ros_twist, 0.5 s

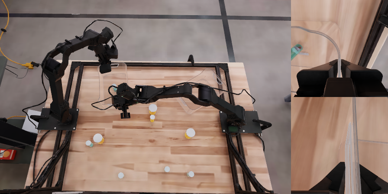R 69 180 81, 5 71 -70, 97 13 21, 6. L 310 237 81, -8 -19 -98, 98 15 -11, 4. Camera -302 8 1034, 40 1 -92, 2 -100 0

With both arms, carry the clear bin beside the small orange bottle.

right_twist: {linear: {x: 0.003, y: 0.000, z: 0.028}, angular: {x: 0.00, y: 0.01, z: -0.02}}
right_gripper: {position: 0.000}
left_twist: {linear: {x: -0.001, y: 0.002, z: 0.030}, angular: {x: 0.00, y: 0.00, z: 0.00}}
left_gripper: {position: 0.000}
